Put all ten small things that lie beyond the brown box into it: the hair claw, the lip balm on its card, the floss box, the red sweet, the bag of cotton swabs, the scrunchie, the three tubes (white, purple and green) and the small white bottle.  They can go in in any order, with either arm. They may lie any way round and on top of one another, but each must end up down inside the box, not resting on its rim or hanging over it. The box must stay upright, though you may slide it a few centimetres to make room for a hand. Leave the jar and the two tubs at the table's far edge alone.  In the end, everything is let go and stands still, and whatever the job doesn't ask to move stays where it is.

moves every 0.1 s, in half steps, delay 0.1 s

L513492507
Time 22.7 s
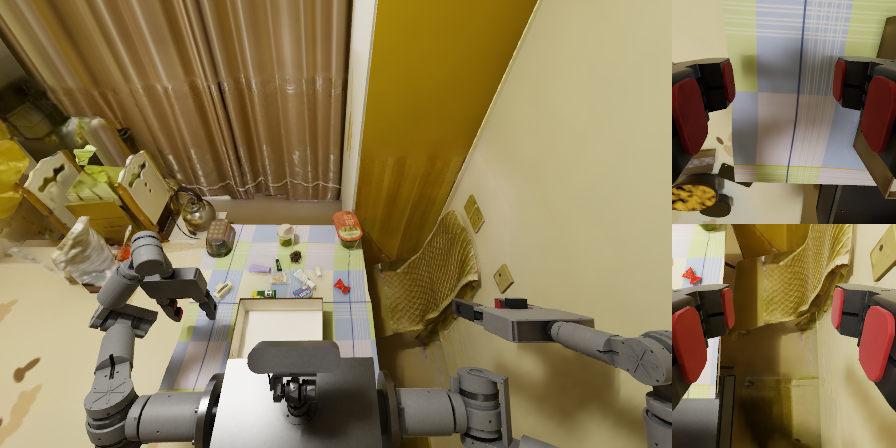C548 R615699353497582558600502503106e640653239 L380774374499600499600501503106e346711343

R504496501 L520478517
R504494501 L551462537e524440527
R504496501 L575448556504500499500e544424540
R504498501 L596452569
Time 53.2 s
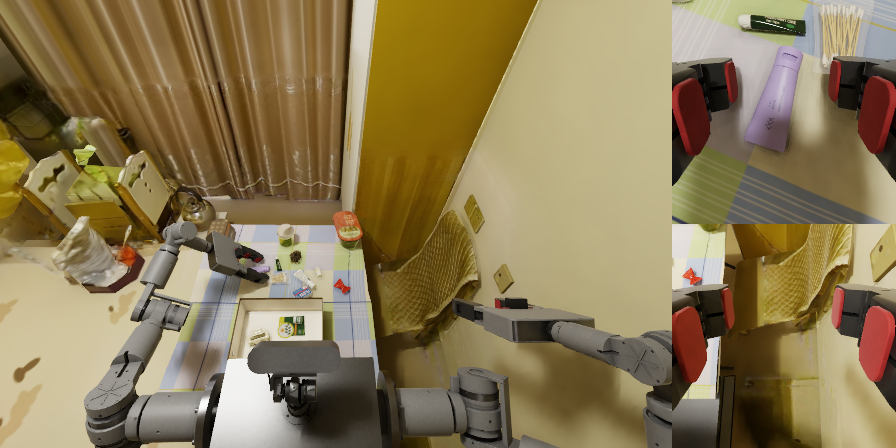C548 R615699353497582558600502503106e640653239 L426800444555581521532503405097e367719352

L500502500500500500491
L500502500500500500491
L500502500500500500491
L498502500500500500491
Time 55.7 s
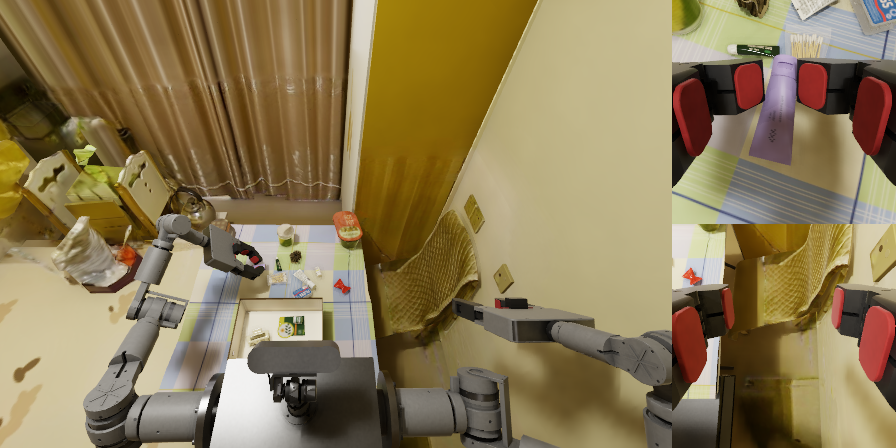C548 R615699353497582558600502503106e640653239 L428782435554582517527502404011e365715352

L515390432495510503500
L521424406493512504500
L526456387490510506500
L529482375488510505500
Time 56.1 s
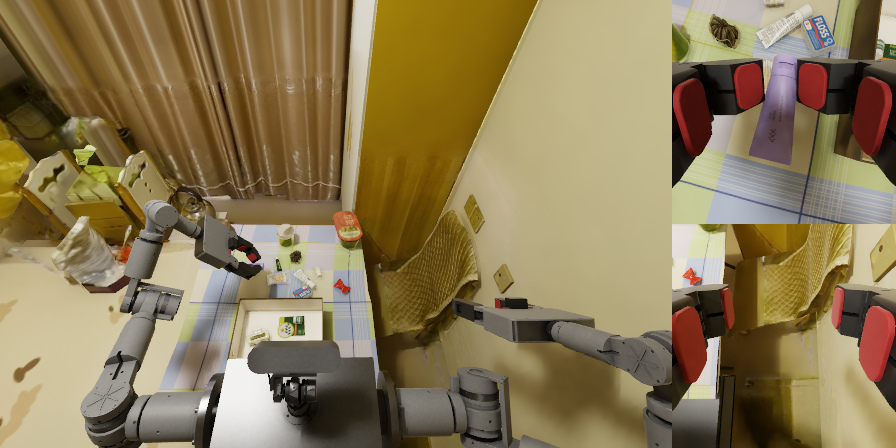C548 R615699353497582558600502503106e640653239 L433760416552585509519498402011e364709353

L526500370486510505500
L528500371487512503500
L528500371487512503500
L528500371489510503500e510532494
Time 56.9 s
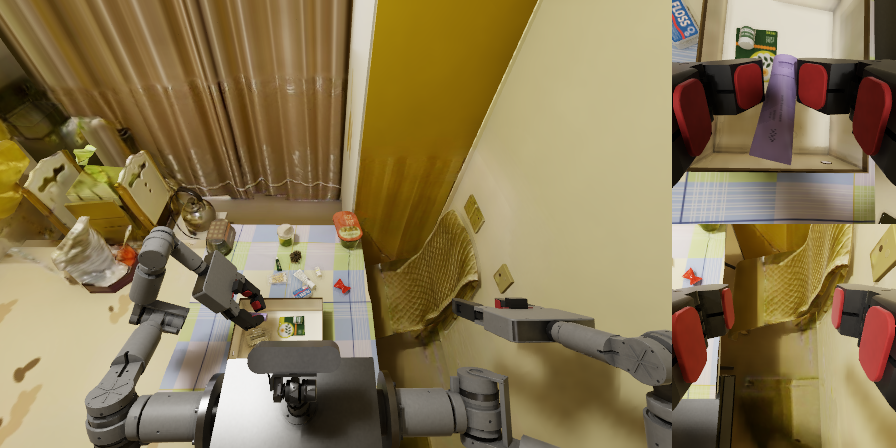C548 R615699353497582558600502503106e640653239 L444766364548587486503483402011e365725348

L504602483500508498500e472568454
L500586500502504499500
L498570500502504500500
L500546498
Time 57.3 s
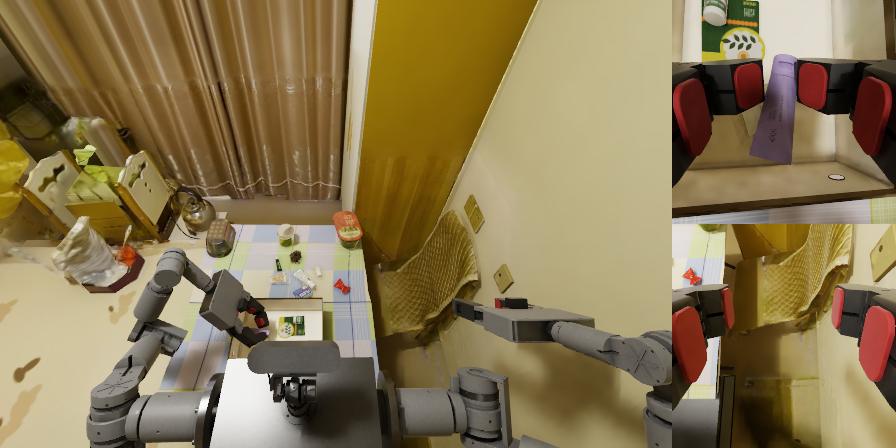C548 R615699353497582558600502503106e640653239 L444785361548586484498483401011e362737341

L500526500
L500512500
hold
hold
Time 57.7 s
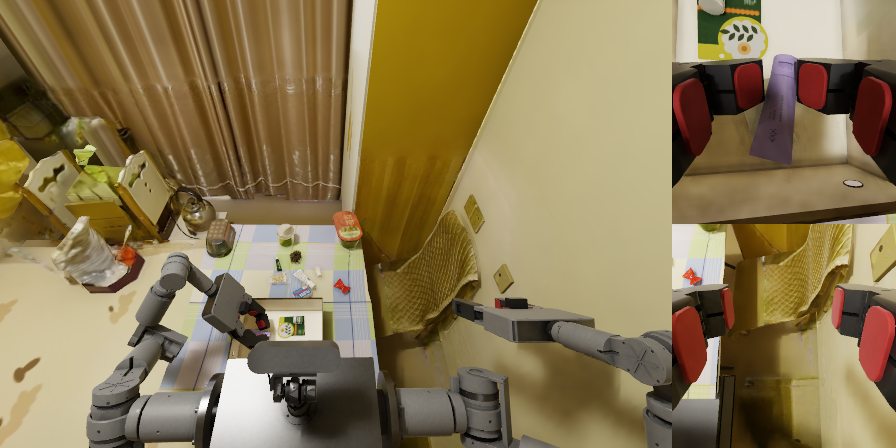C548 R615699353497582558600502503106e640653239 L444788362548586485498484401011e362740339

hold
L500498500502500499540
L502496500502500499540
L500496500500500500540
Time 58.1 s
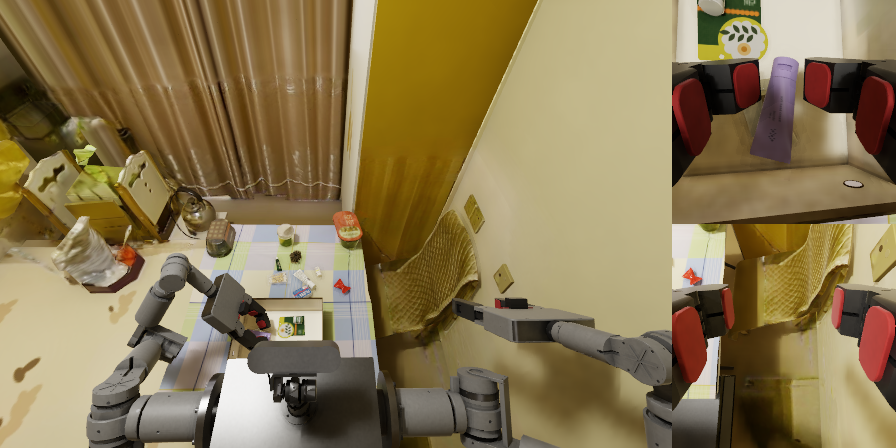C548 R615699353497582558600502503106e640653239 L444788362548586485498484401037e361740339

L500494500500500500540
L500482502500500500540
L499470504498498500524
L499440512499494498507
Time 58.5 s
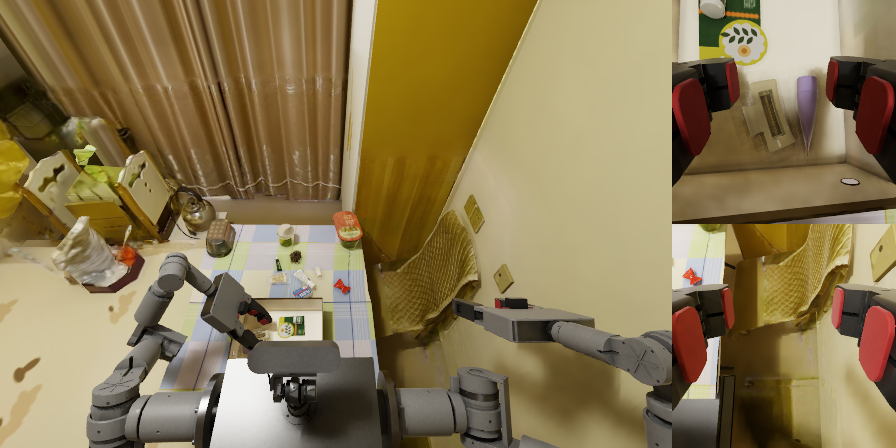C548 R615699353497582558600502503106e640653239 L444786362548586485498484401103e361738340

L498412518500490498500
L492400548506486493500
L488398573509484488500
L482430599515484481500
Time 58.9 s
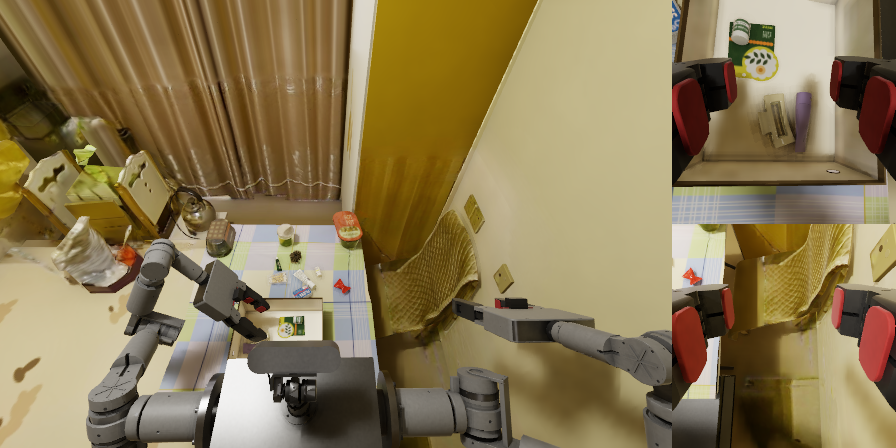C548 R615699353497582558600502503106e640653239 L443768369553584491506486401106e360730344

L480458616521484474500
L477480626522484470500
L477496626524486469500
L479508629527486465500
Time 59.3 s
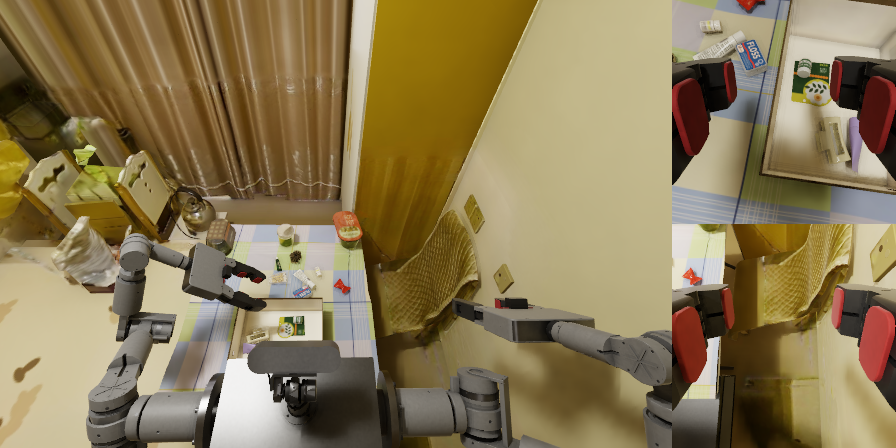C548 R615699353497582558600502503106e640653239 L438759398570570513516501401106e355734338

L479516627528488462500
L480546615528488460500
L483572603527488457500
L487588569513488464500
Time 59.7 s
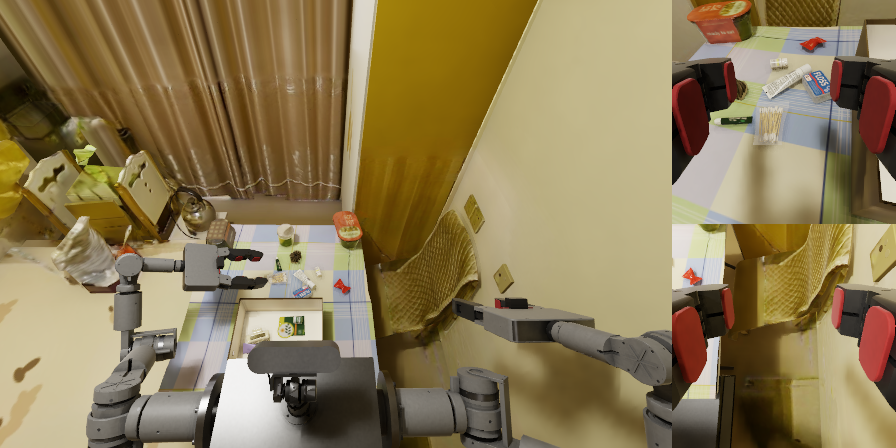C548 R615699353497582558600502503106e640653239 L434766421584546530526515405106e356746329

L494598540501490471500
L497582522495492480500
L500568510489494485500
L501540506492498490500
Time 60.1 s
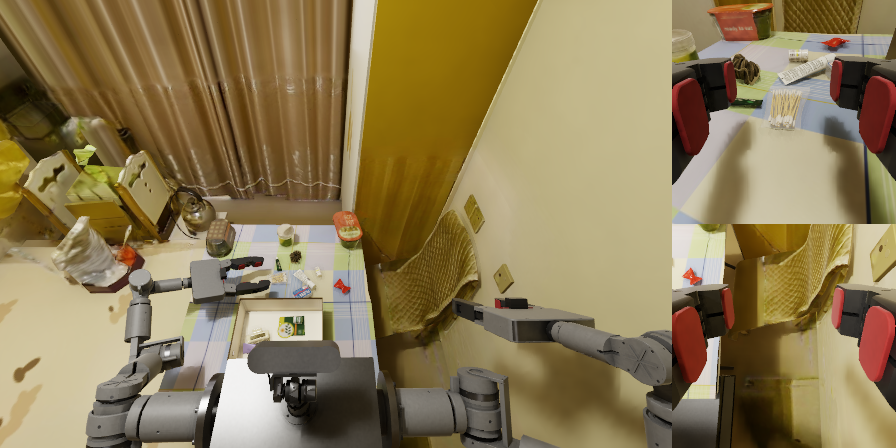C548 R615699353497582558600502503106e640653239 L433786428589529536535509407106e361753324

L501522506497498495500
L501508504
hold
hold
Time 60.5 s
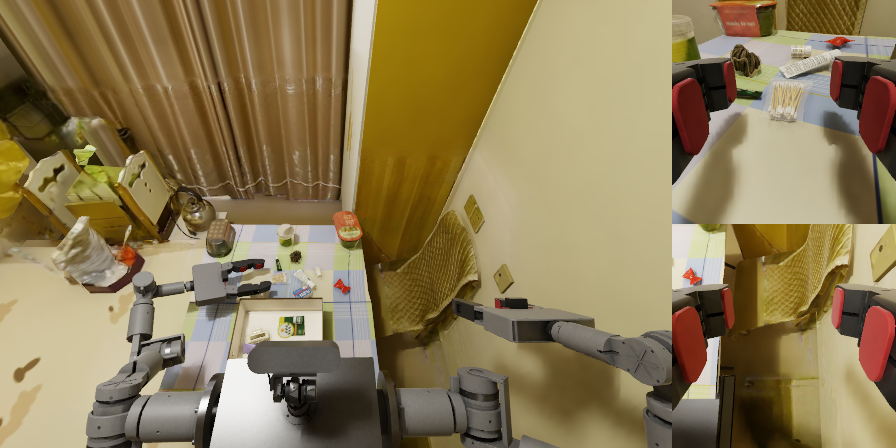C548 R615699353497582558600502503106e640653239 L433790429589527537537506407106e362752326

hold
L504514501
L508526502499500498500
L514530503
L517530506
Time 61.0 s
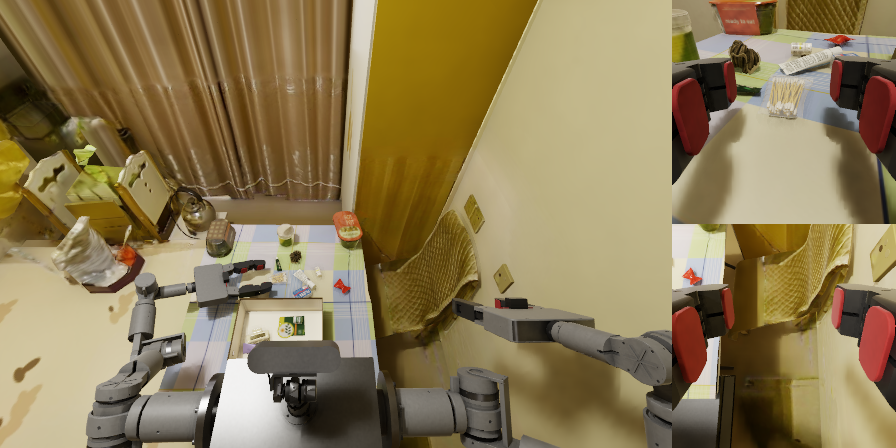C548 R615699353497582558600502503106e640653239 L434794429589526537537504407106e362752326

L517526504
L514520503
L512516503
L510514502
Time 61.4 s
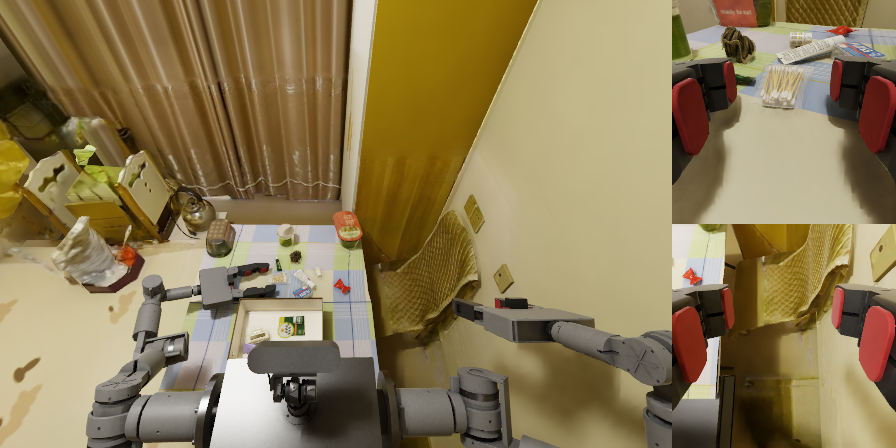C548 R615699353497582558600502503106e640653239 L437799430589526537537504407106e364751328

L508508502
L504504501
hold
hold
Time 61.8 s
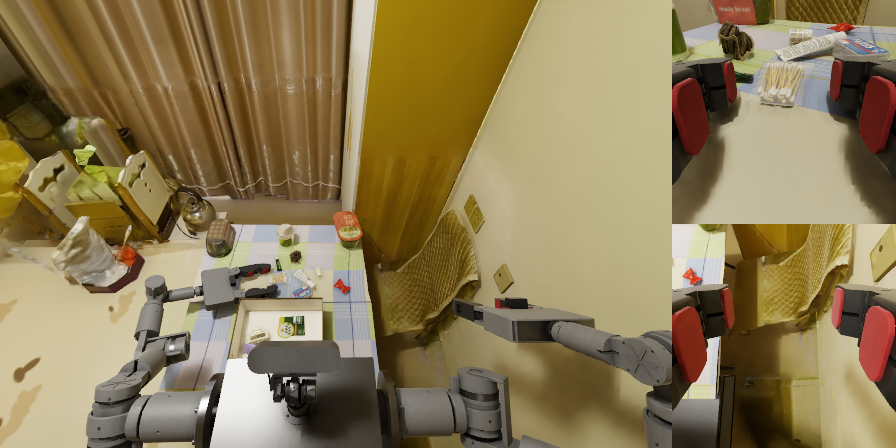C548 R615699353497582558600502503106e640653239 L438801430589526537537504407106e365751328

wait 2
L504502501500500500495
L505502503500500500495
L507502504500500500492
L507502504500500500492
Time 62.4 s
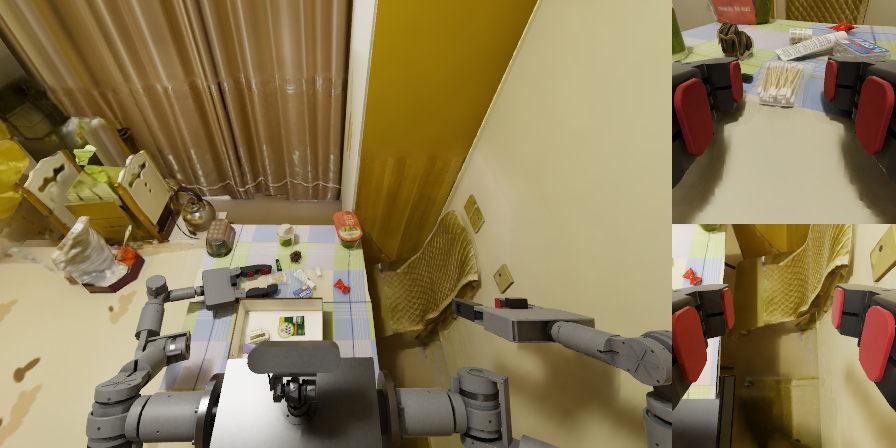C548 R615699353497582558600502503106e640653239 L439801430589526537537504407087e365751329

L510502502500500500492
L510502502500500500492
L510504502498500500492
L509502504498500500492
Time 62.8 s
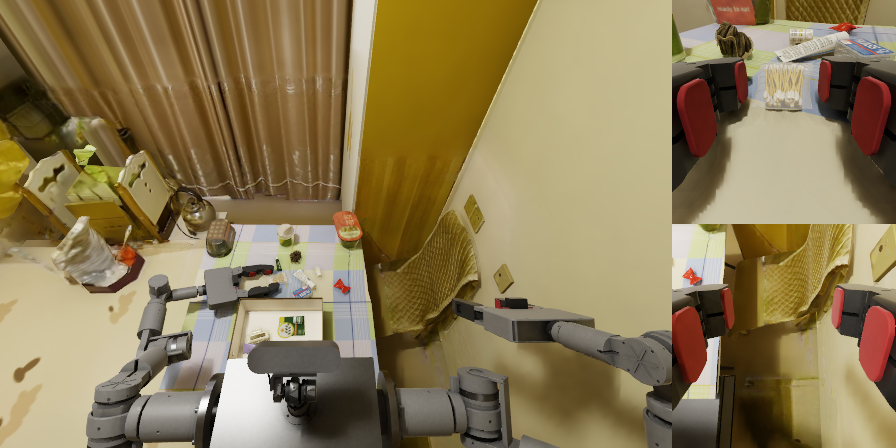C548 R615699353497582558600502503106e640653239 L441801432589526537537505407054e366751329

L509504504500500500492
L509502504500500500492
L506502501500500500492
L502502500500500500492
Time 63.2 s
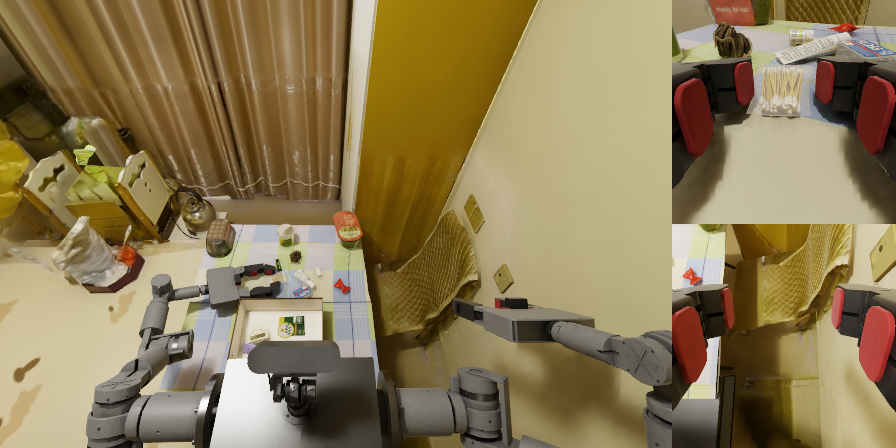C548 R615699353497582558600502503106e640653239 L443801432589526536537504407053e367751330

L500502500500500500492
L500500500500500500492
L500500500498500500492
L500500500498500500492
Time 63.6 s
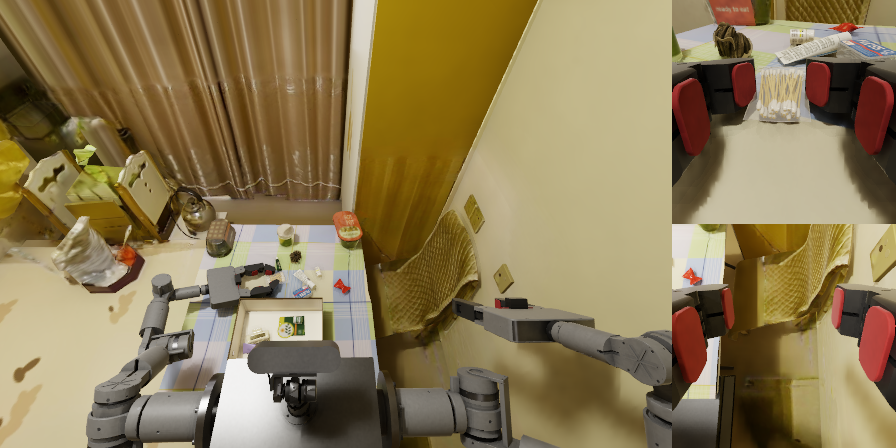C548 R615699353497582558600502503106e640653239 L443802432589526536537504407031e367751330

L500500500500500500493
L498502500500500500494
L500500500500500500495
L500500500500500500495
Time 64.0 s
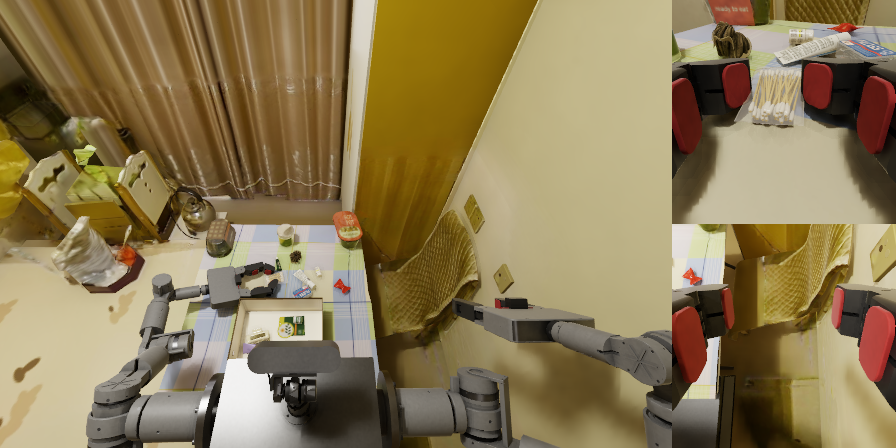C548 R615699353497582558600502503106e640653239 L444802432590526536536504407025e367750331

L500502500500500500506
hold
hold
hold
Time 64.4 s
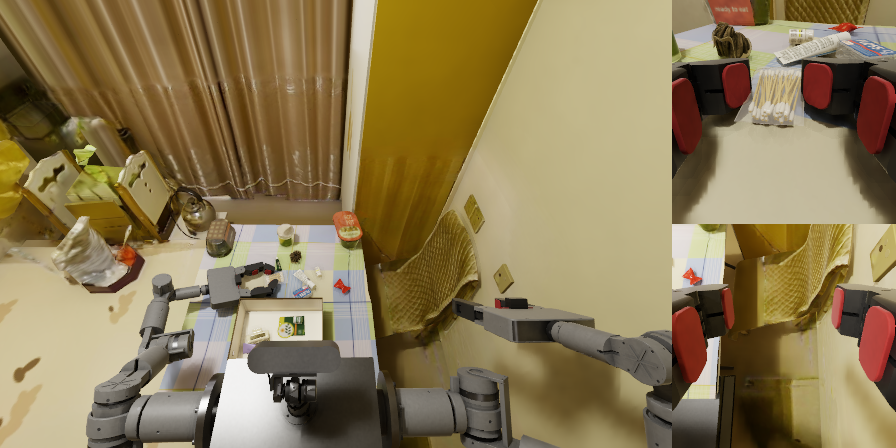C548 R615699353497582558600502503106e640653239 L444802432590526536536505407025e367751330

L500486500
L500470500
L500438498
L500410498
L501388496
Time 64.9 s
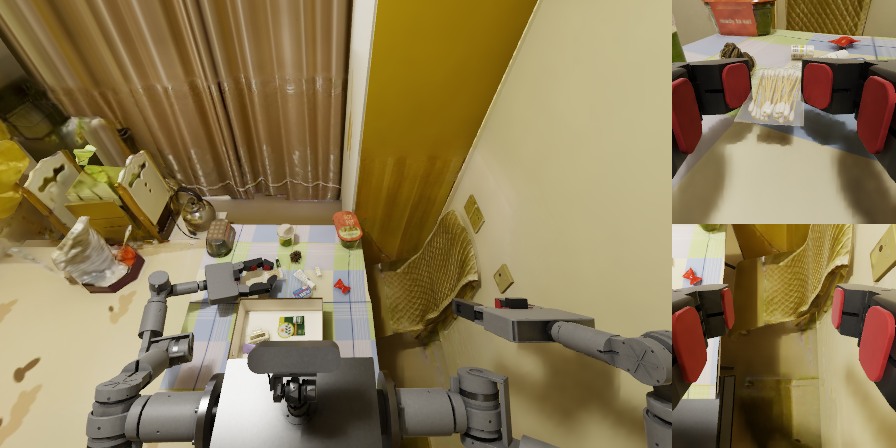C548 R615699353497582558600502503106e640653239 L443791433589526537537504407025e367753328

L501370496
L511378472501508513500
L519382449504514524500
L531418417503520530500
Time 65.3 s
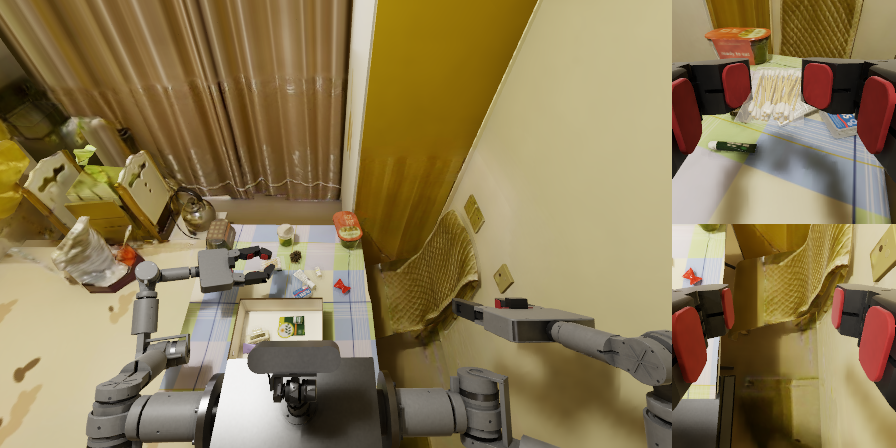C548 R615699353497582558600502503106e640653239 L446762427589532532532508405025e364750329

L541448391502526533500
L544476379503528532500
L547496378502530527500
L547500376501530521500
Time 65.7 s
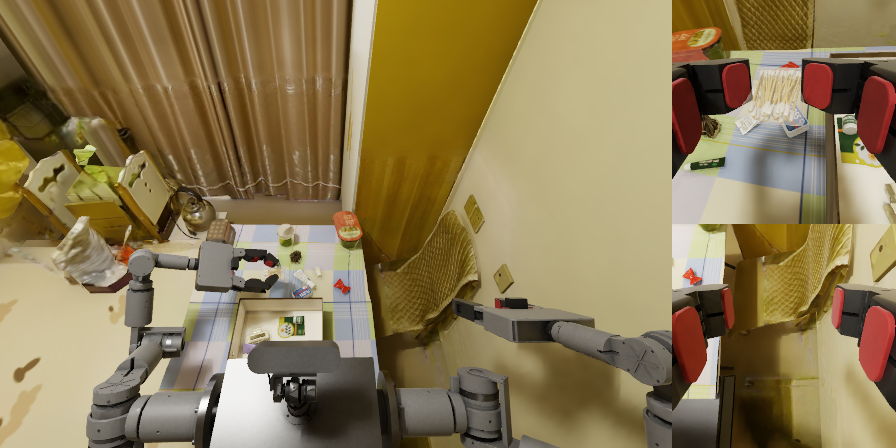C548 R615699353497582558600502503106e640653239 L455755403584552515509514401024e362744335

L548504372500532516500
L546524380499530512500
L543544385500528510500
L536576404500524508500
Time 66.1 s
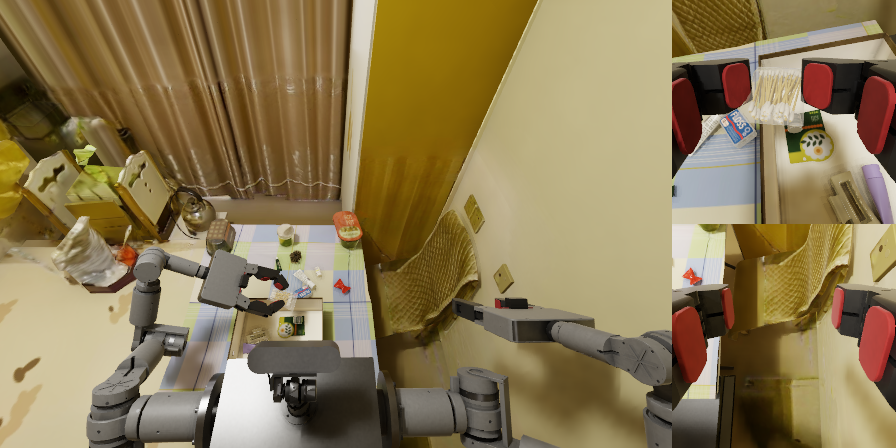C548 R615699353497582558600502503106e640653239 L464757381580559499488514402024e364743336

L527604424499520506500
L519610449500512502500
L512610468500506502500
L508590477498504501500
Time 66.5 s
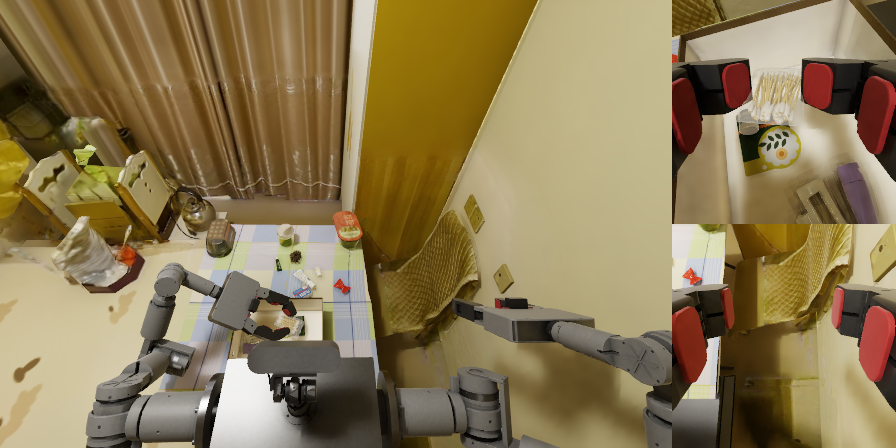C548 R615699353497582558600502503106e640653239 L469778366577563489476513404024e367753329

L506570485498504500500
L505546489
L503526495
L501514496
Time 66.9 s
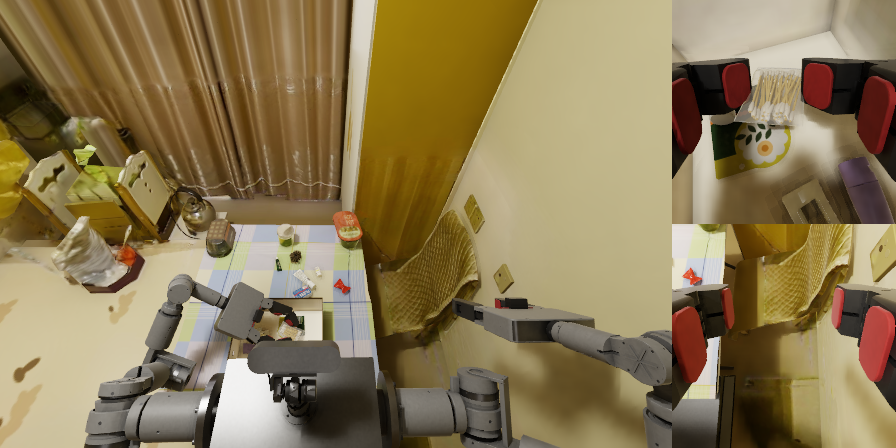C548 R615699353497582558600502503106e640653239 L470792363577562487474512404024e368759322

hold
hold
hold
L500498500502500500540
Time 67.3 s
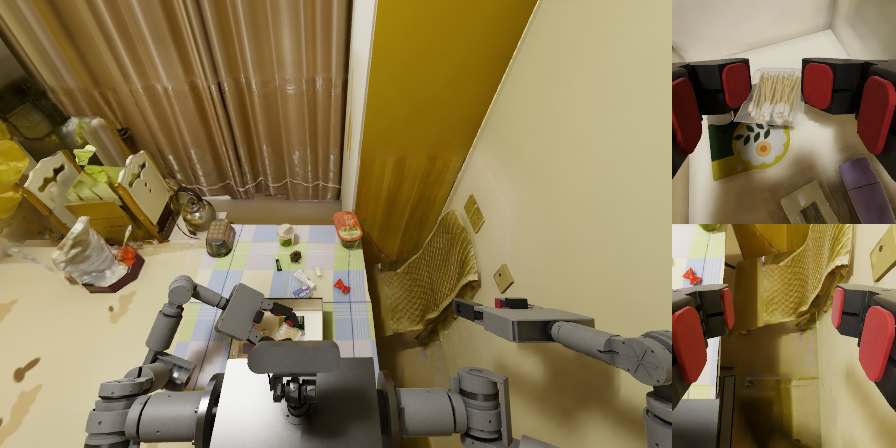C548 R615699353497582558600502503106e640653239 L470793363577562487474513404024e368760321

L500498500502500500540
L500496500500500500540
L500494500498500500540
L501480504493496502534
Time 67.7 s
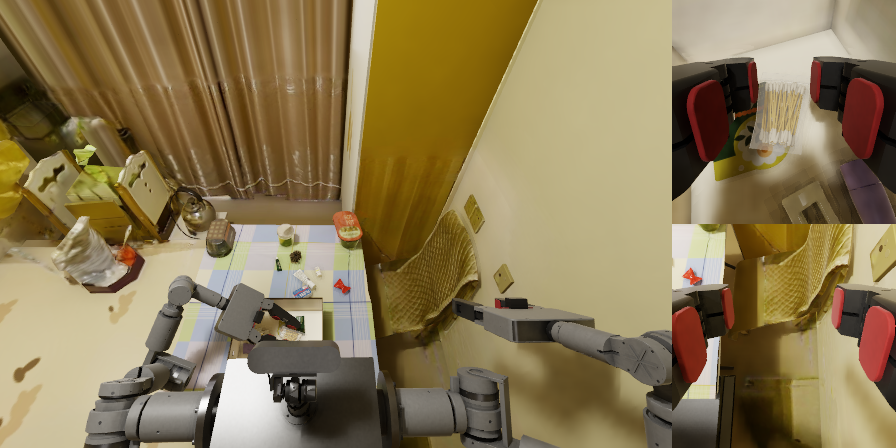C548 R615699353497582558600502503106e640653239 L471792363577562487473513405082e368759322

L501470506488490507515
L502436517478476513500
L504406526469466519500
L506386541468460523500
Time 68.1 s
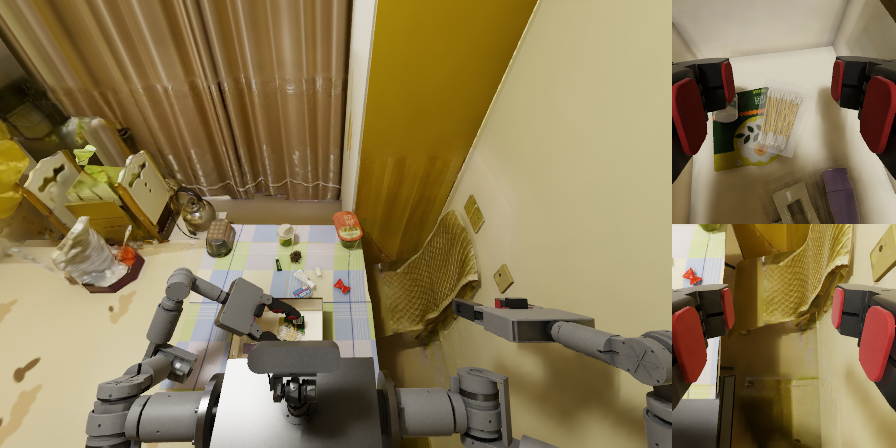C548 R615699353497582558600502503106e640653239 L471779366573567488490494401106e371749333

L507376553471456528500
L508412576484458533500
L510444601499460537500
L513470612507462537500
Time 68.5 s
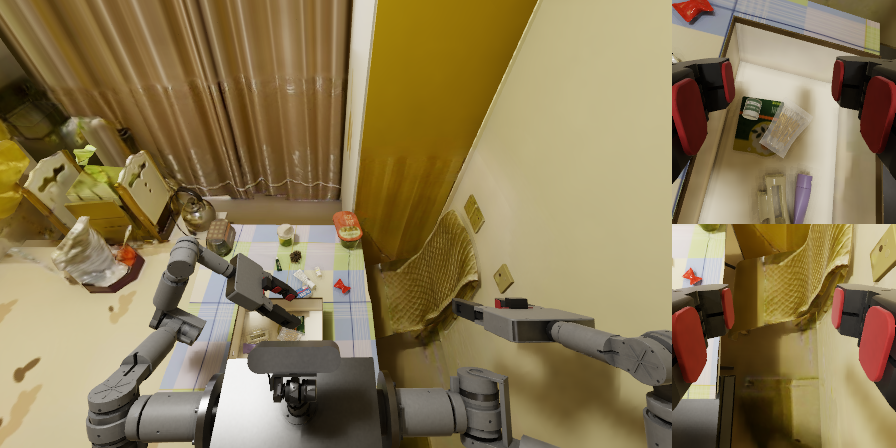C548 R615699353497582558600502503106e640653239 L473761378560580497519482404106e379728351

L513488614510464535500
L513496614511464531500
L513498614511462530500
L512526604506454524500
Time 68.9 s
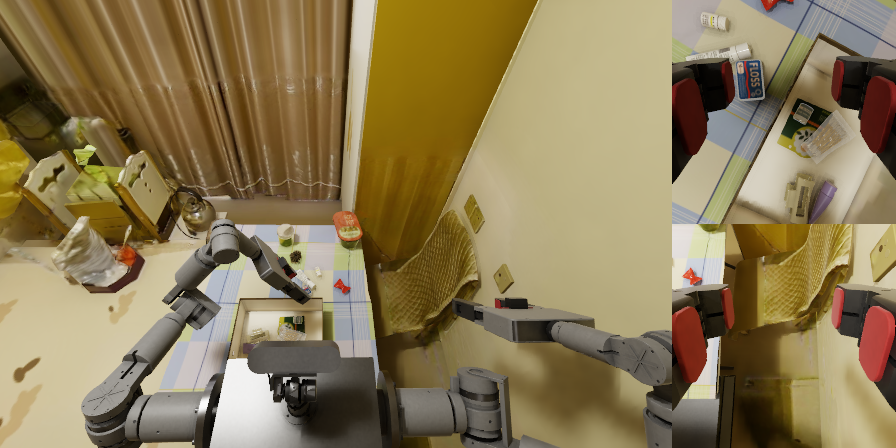C548 R615699353497582558600502503106e640653239 L476761405533593517552498414106e397707358

L515552590503448519500
L510582552491454510500
L499602520483458504500
L503588505485468501500
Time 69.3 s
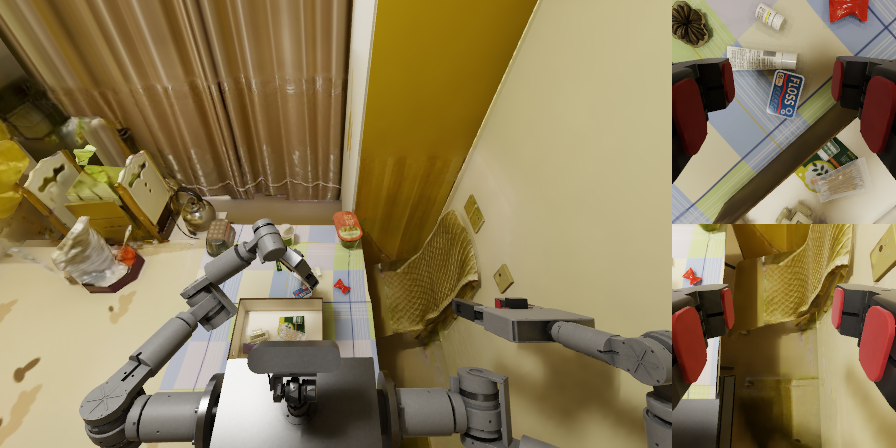C548 R615699353497582558600502503106e640653239 L478773417518596522576501434106e410700358

L500574502489474501500
L500548498492484500500
L502526499496490499500
L500512500
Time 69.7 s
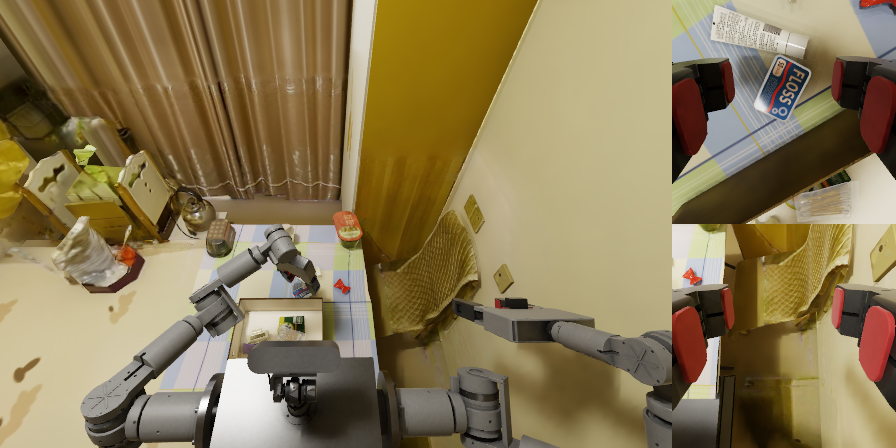C548 R615699353497582558600502503106e640653239 L478787417514598517585497448106e415704356

L502504500e500492502
Le498490501
hold
hold
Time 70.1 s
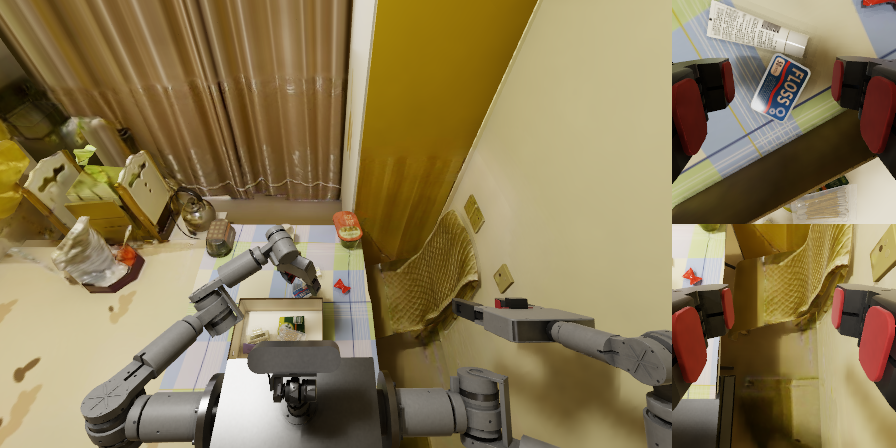C548 R615699353497582558600502503106e640653239 L478788417514598516586497449106e415704356

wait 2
L500514500
L500528500496498499500
L502538500
L506542499
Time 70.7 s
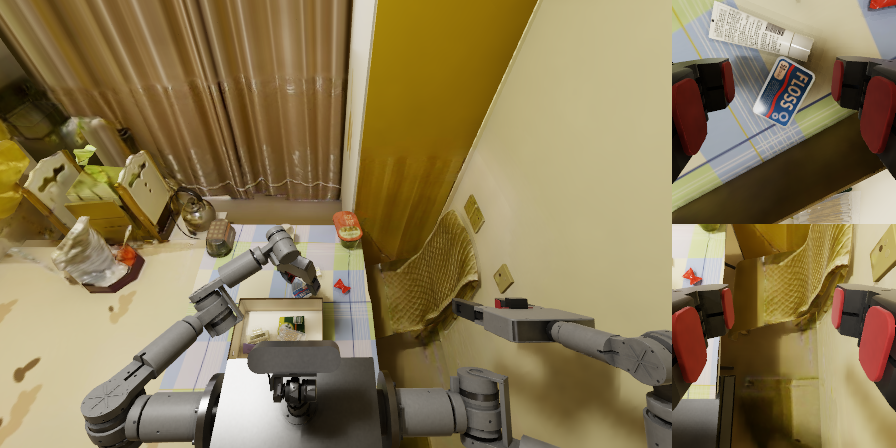C548 R615699353497582558600502503106e640653239 L477793418513598516587496451106e415705356

L505536497
L503528497
L502518499
L500512500
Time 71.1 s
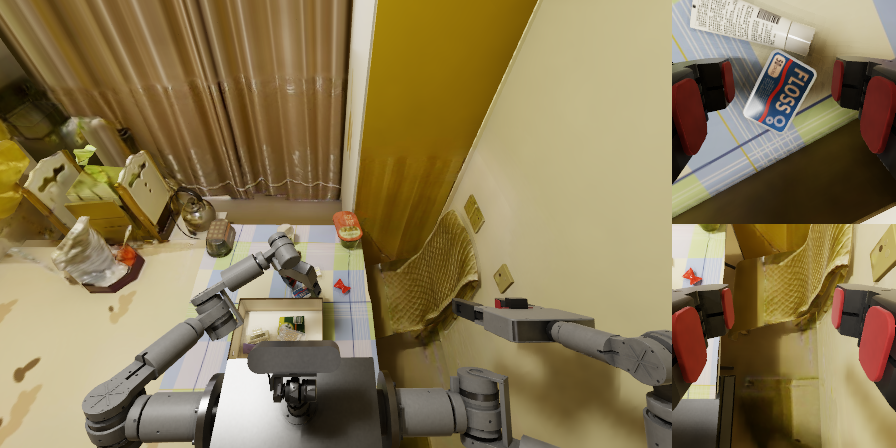C548 R615699353497582558600502503106e640653239 L479799417514598515587496450106e415708356

L500506500
hold
hold
hold
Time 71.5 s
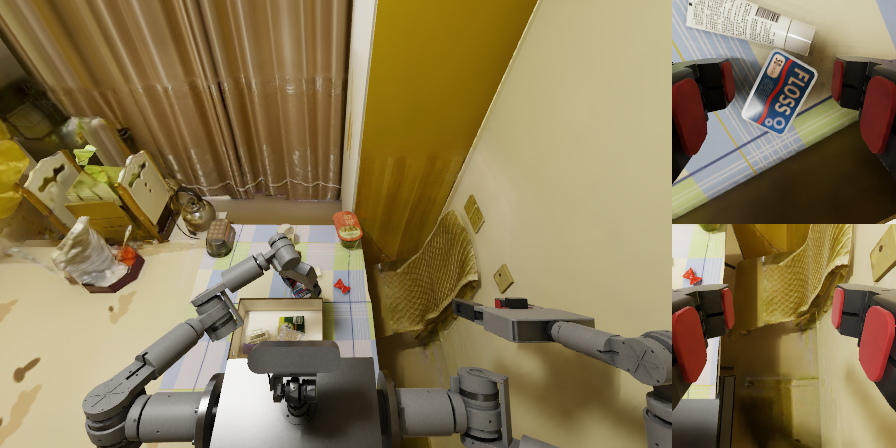C548 R615699353497582558600502503106e640653239 L479800417514598515587496450106e415709355

L502500499500500500492
L503502497500498500492
L503504497500500500484
L501504496500500500484
L500504498500500500484
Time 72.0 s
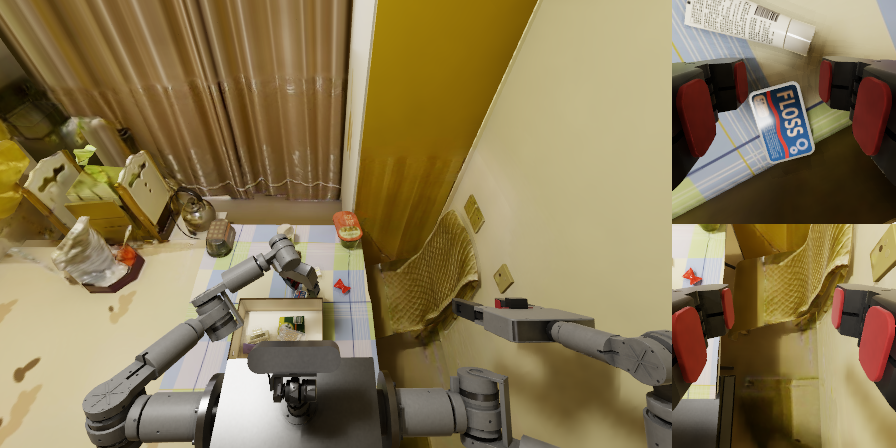C548 R615699353497582558600502503106e640653239 L479800417514598516587496451079e415710355

L500504498500500500484
L500502500500500500484
L500502500498500500484
L500502500498500500489
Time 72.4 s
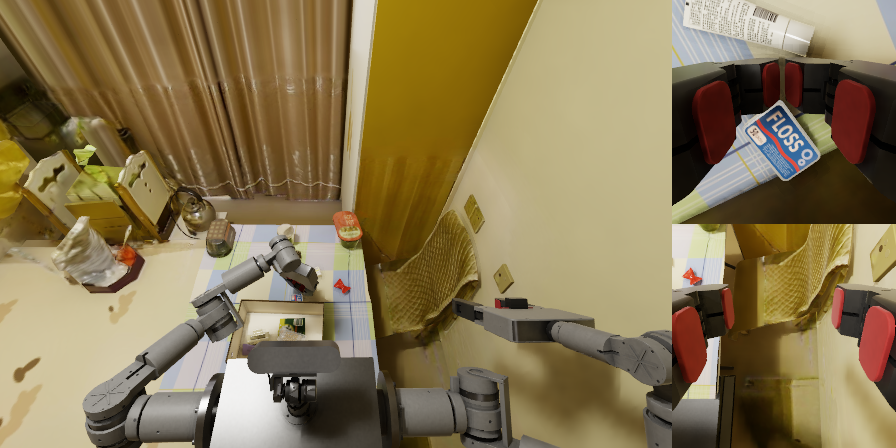C548 R615699353497582558600502503106e640653239 L479801417514598516587496451030e415710355

L502500500500500500484
L502500500500500500496
L500500500500500500489
L500498500500500500496
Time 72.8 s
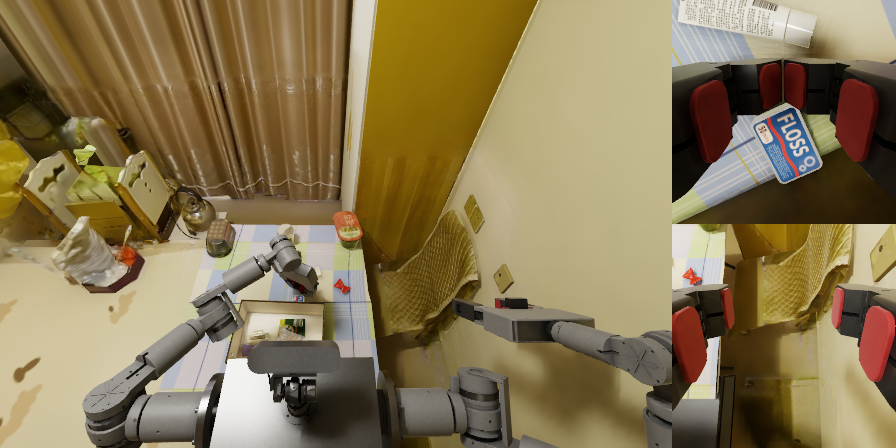C548 R615699353497582558600502503106e640653239 L479802416513598515587495451003e416710355

hold
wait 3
L500488500500500500540
L500474500500500500540
L493456486500488502540
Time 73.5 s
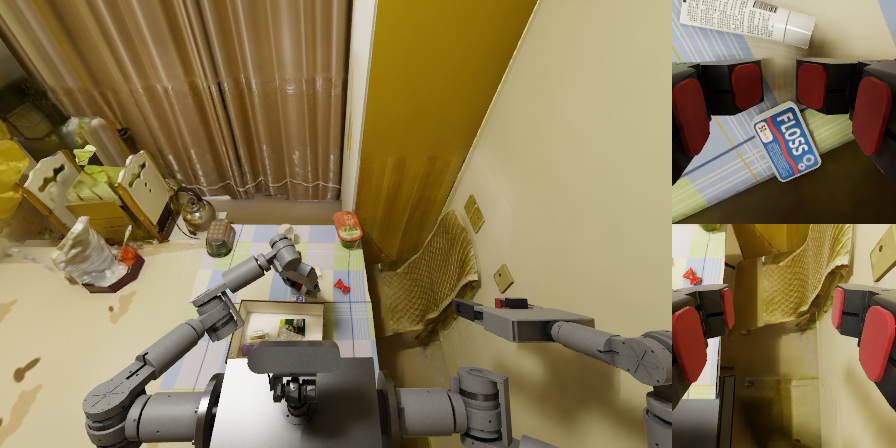C548 R615699353497582558600502503106e640653239 L479800416514598515587495451028e416709355

L486440472497476503540
L479460460497464505540
L475486453497454505530
L479496458497460503518
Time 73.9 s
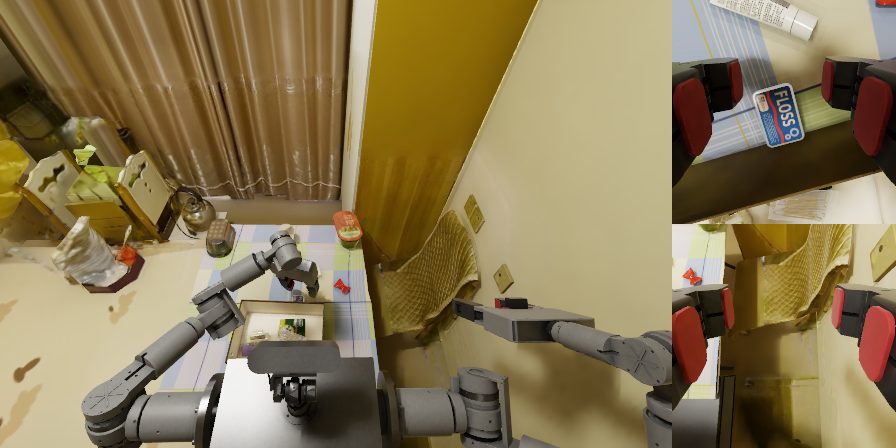C548 R615699353497582558600502503106e640653239 L477790410508598516596497471096e417706355

L482498465497470503505
L485500478499480504500
L495500486500488502500
L498500493
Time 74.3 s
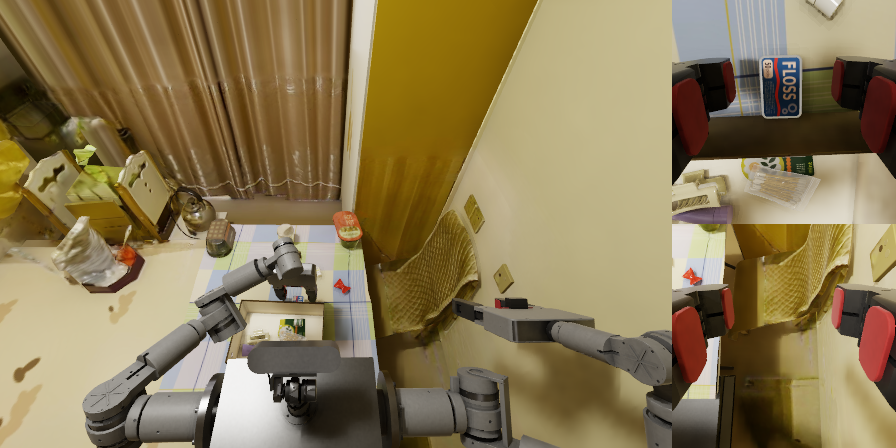C548 R615699353497582558600502503106e640653239 L473790404503599515600499491106e418709355

hold
hold
hold
L500514500
L500526500
